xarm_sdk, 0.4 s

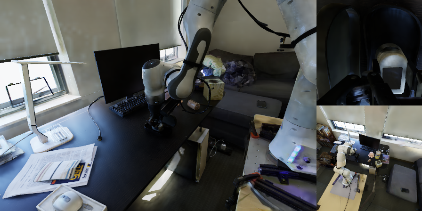R 548 35 45, 9 -21 -97, 5 98 -20, 34. Camera 154 625 504, 50 -75 -44, -85 -53 -5
arm.set_servo_cartesian([548.5, 35.0, 45.4, -168.1, 5.5, 178.1])
arm.set_gripper_position(329)

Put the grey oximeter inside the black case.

arm.set_servo_cartesian([557.5, 35.8, 38.2, -168.0, 5.9, 178.1])
arm.set_gripper_position(427)
